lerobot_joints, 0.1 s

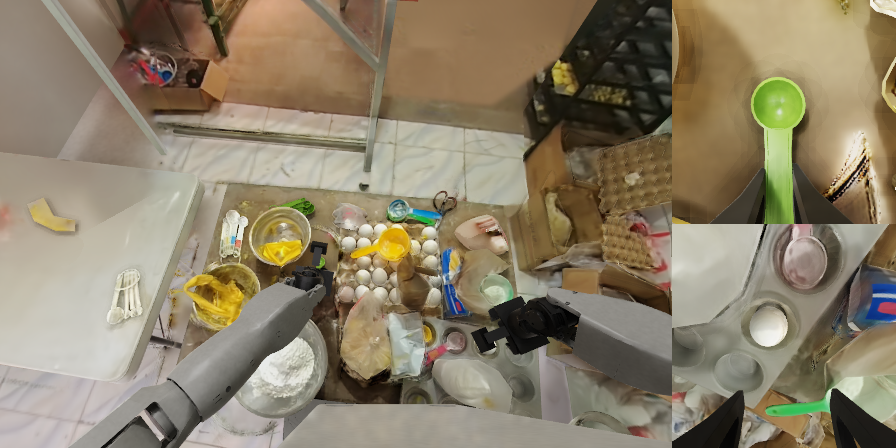R joints -6 -69 59 114 31 -26 55, 271 -319 154, -1 -2 -100, 94 34 -2, 53. L joints 4 27 -47 -81 55 35 -33, 442 123 13, 39 -5 -92, -18 -98 -2, 16. Torso joints -186. Base. Head 0 64. Camera 161 62 952, 43 0 -90, 0 -100 0
{"right_j1.pos": -6.3, "right_j2.pos": -69.2, "right_j3.pos": 58.7, "right_j4.pos": 113.7, "right_j5.pos": 30.5, "right_j6.pos": -26.3, "right_j7.pos": 54.9, "right_grip.pos": 59, "left_j1.pos": 4.2, "left_j2.pos": 27.3, "left_j3.pos": -47.2, "left_j4.pos": -81.0, "left_j5.pos": 55.3, "left_j6.pos": 34.6, "left_j7.pos": -32.8, "left_grip.pos": 18, "t1.pos": -185.5, "forward.pos": 0.0, "left.pos": 0.0, "turn_left.pos": 0.0, "pan.pos": 0.0, "tilt.pos": 64.3}

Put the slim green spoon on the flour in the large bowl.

{"right_j1.pos": -6.3, "right_j2.pos": -69.2, "right_j3.pos": 58.7, "right_j4.pos": 113.7, "right_j5.pos": 30.5, "right_j6.pos": -26.3, "right_j7.pos": 54.9, "right_grip.pos": 60, "left_j1.pos": 4.2, "left_j2.pos": 27.1, "left_j3.pos": -47.2, "left_j4.pos": -81.1, "left_j5.pos": 55.5, "left_j6.pos": 34.6, "left_j7.pos": -32.6, "left_grip.pos": 11, "t1.pos": -185.5, "forward.pos": 0.0, "left.pos": 0.0, "turn_left.pos": 0.0, "pan.pos": 0.0, "tilt.pos": 64.3}
